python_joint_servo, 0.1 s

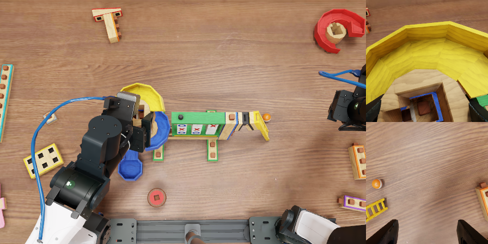R joints -21 78 74 -69 -1 -2, 270 -355 220, 28 -10 -96, -32 -95 0, 52. L joints -25 46 36 -23 -3 -9, 268 134 228, 78 -31 -54, -30 -95 11, 63. Camera 26 42 910, 31 -2 -95, -1 -100 2
right.servo_j([-0.370, 1.366, 1.291, -1.207, -0.016, -0.043])
right.gripper.move(0.052)
left.servo_j([-0.442, 0.799, 0.635, -0.410, -0.055, -0.166])
left.gripper.move(0.063)

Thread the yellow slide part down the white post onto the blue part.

left.servo_j([-0.449, 0.824, 0.657, -0.428, -0.072, -0.179])
left.gripper.move(0.022)
